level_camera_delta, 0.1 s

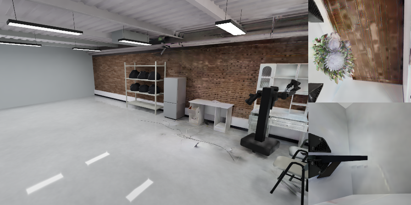R 3136 496 3562, 34 50 80, 81 27 -52, 13. L 2647 772 3686, 93 27 25, 25 2 -97, 108. Camera 1109, 0 23 97, 100 0 0

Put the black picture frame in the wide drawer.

R499494498500500499487
